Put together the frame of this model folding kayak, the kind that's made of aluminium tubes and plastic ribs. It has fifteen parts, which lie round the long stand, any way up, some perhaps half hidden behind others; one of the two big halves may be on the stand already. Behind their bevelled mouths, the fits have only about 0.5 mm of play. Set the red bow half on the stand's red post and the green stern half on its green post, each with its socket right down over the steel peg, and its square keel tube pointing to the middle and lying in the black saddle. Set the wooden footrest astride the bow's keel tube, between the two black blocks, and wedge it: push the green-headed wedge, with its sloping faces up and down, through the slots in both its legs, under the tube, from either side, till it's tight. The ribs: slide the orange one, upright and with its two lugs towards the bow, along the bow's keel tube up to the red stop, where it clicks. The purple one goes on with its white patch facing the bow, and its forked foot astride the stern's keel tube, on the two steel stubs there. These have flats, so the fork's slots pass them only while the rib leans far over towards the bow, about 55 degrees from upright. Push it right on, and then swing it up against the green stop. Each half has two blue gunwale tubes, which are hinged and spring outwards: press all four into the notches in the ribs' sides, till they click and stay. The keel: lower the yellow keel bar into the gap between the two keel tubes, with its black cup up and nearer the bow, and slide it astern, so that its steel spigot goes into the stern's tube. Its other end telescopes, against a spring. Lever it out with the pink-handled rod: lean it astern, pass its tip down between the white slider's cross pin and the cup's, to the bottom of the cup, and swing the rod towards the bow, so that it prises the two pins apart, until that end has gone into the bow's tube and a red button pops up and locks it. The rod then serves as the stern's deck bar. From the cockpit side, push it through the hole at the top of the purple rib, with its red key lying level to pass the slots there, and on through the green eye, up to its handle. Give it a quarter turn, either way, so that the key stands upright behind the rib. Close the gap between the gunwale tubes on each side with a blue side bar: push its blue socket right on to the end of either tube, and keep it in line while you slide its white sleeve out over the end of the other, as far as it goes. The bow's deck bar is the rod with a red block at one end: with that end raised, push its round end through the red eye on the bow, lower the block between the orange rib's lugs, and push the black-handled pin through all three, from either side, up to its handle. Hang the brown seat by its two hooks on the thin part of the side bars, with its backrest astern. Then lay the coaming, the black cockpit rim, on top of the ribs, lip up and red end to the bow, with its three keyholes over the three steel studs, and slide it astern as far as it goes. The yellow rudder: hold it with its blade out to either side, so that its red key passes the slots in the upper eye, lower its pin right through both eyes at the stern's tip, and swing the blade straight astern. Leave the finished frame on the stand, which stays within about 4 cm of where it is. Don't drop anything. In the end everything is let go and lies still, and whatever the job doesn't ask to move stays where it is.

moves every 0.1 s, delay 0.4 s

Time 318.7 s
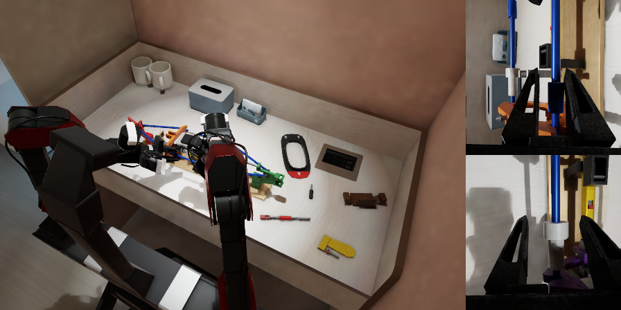C549 R473693412461584539541477589044 L458692421586539534479586454019

R508482483495512500500 L484470522500490501500
R504490488497508500500 L491481517500493501500
R503493488496509500500 L492484520500492503500
R505497484494513500500 L490487528498489506500
R503497485495510500500 L492485527499490504500
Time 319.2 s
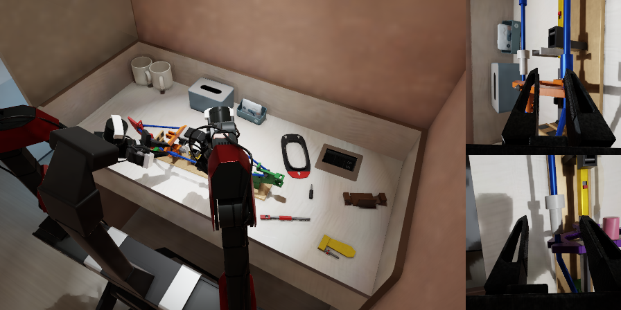C549 R478683406465585539551482584044 L448683423582542539479585452019

R503496484495510500500 L489484527499489504500
R505495483494513500500 L484486529498488507500
R504496485496510500500 L487487525498490505500
R504495485497510500500 L485486523498490505500
R505495483496513499500 L479487524497488507500
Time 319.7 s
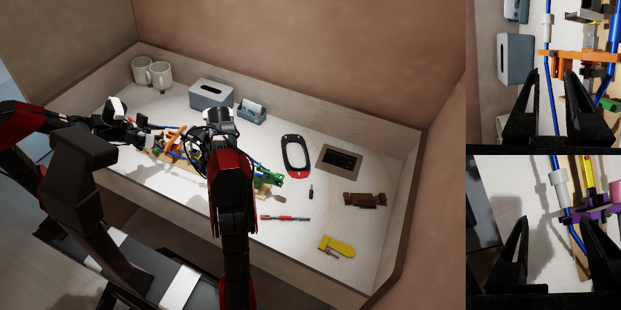C549 R480681401472588539567488574044 L444677434571549550480582447019

R504494485496511499500 L481486521498489505500
R504494484497511500500 L479486520497489505500
R507495483496514500500 L474488521496488507500
R505494485497511500500 L479489519497490505500
R506494483497512499500 L483493518497491505500
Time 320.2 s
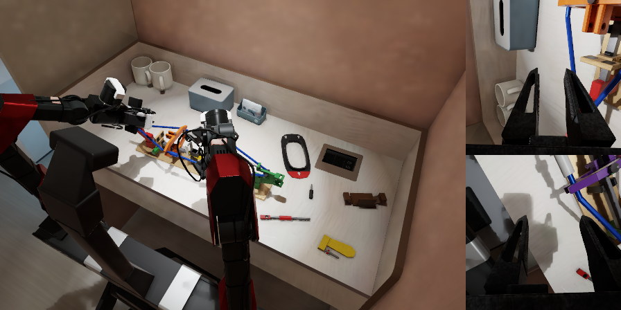C549 R484679394481591538581493558044 L435670445556558560482579441019

R508494480497516499500 L481498519495490507500
R509492476497518499500 L486501518495492506500
R509492476498518499500 L492503514497495504500
R509493477498517499500 L497503508498497503500
R510494478498518498500 L498502504
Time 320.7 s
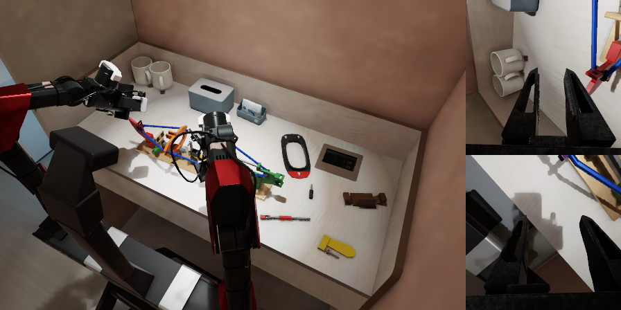C549 R488677387491593536593495535044 L424666453538567563484572433019

R510498482498518498500 L500501502
R509502485498517498500
R509506488497518497500
R509508490496518497500
R508509492497517496500
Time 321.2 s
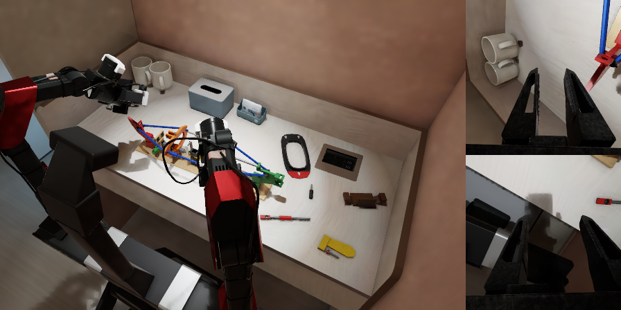C549 R494674377505594534600494501044 L422666456533571563485570430019

R509509492497518496500
R509509492497517496500
R509508492498517495500
R509507492499518494500
R509506492500517494500
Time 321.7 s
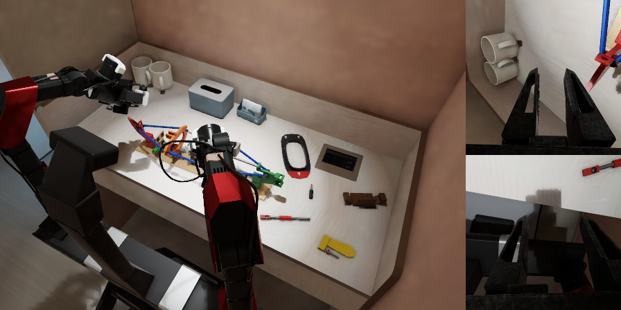C549 R499677373520594527594490468044 L422667456532571563485569430019

R509505492501517494500
R509505492501517494500
R508507494501516493500
R508509497501516492500
R507513501501516491500
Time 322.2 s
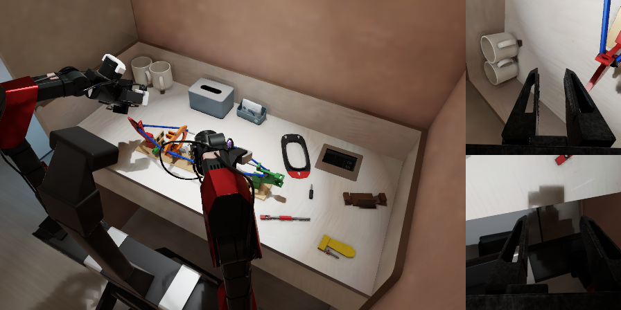C549 R504679370535591520577484438044 L422667456532571563485569430019

R506517505501515491500
R505520507501515490500
R505522508502515489500
R504522508503513489500
R504522507503513488500
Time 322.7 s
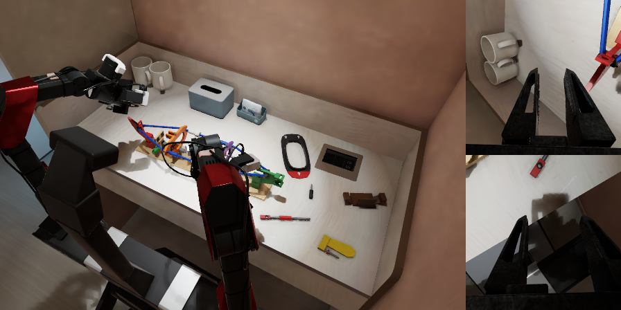C549 R509682370550586513554481418044 L422667456532571563485569430019

R504522507504512488500
R504523507504511487500
R504523506506511487500
R503523506506510487500
R504523506506508487500
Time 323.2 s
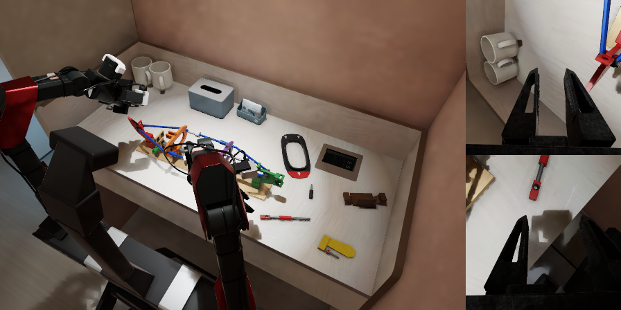C549 R512692374569573503523482404044 L422667456532571563485569430019

R504521505506506488500
R502515502503503492500
R503512501501501495500
R505511501502501496500
R506510500502502497500
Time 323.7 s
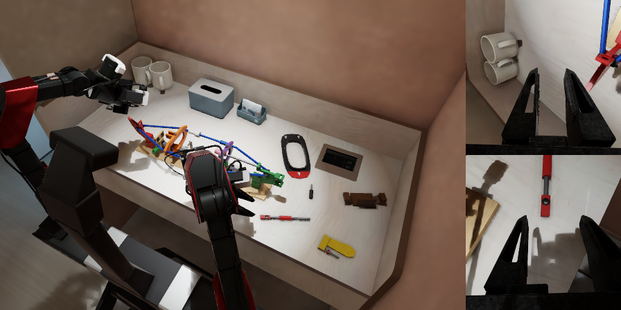C549 R515701377583556499502496400044 L422667456532571563485569430019

R505508499501502498500
R505506500501501498500
R505506500
R505506499
R505506499
